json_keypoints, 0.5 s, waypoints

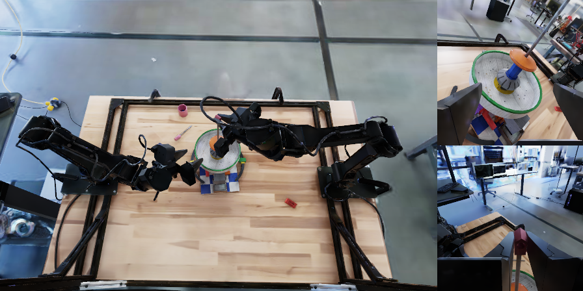R 77 5 367, 61 75 -26, 77 -64 0, 12. L 21 93 216, 61 -71 -35, -56 -70 45, 79. Camera -314 6 1024, 42 0 -91, 1 -100 1
{"right": {"points": [3.6, -84.4, 398.0, 65.0, 15.2, 367.2, 89.6, -5.1, 367.1]}, "left": {"points": [-52.1, 178.5, 258.1, -7.1, 58.4, 238.5, 48.4, 127.1, 194.1]}}

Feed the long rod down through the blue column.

{"right": {"points": [3.5, -84.2, 387.8, 69.6, 11.7, 357.1, 85.0, -1.1, 357.0]}, "left": {"points": [-52.0, 178.6, 258.2, -7.4, 58.1, 238.7, 48.7, 127.4, 193.9]}}
